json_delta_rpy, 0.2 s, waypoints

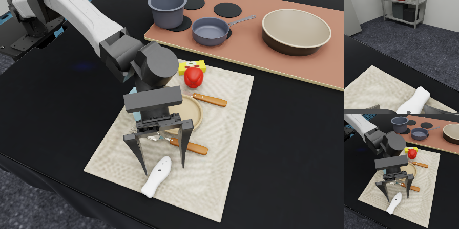R 636 -292 28, 53 -75 -40, -82 -57 -1, 74. Camera 731 -447 468, -25 52 -82, 92 40 -2

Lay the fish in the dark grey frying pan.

{"arm": {"position": {"x": -4.3, "y": -10.1, "z": -9.3}, "rotation": {"roll": 0.1, "pitch": 1.1, "yaw": -1.0}, "grip": 0.99}}
